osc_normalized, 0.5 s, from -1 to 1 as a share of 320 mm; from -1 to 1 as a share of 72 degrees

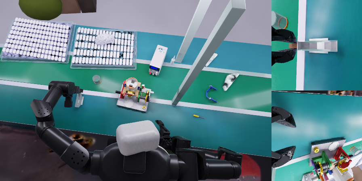R 257 -134 58, 61 38 -69, 79 -27 55, 58. L 498 475 53, 27 -2 -96, 5 100 -1, 16. Camera 49 -5 1389, 34 2 -94, 5 -100 0

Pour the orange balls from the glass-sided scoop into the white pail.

[0.000, 0.000, 0.000, 0.000, 0.000, 0.000, -0.26, 0.002, 0.000, 0.001, 0.003, -0.003, 0.001, 0.32]
